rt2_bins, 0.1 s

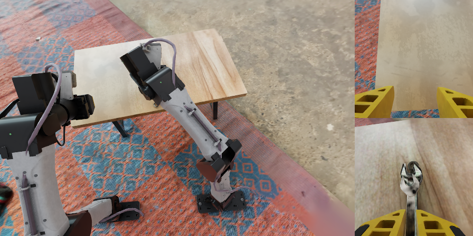R 422 0 359, 80 -3 -60, -6 -100 -3, 8. L 299 233 384, 70 3 -71, 4 -100 0, 40. Camera -39 -49 876, 46 -2 -89, -9 -100 -2

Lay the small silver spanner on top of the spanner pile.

0 128 128 128 128 128 128 255 128 128 128 128 128 128 147
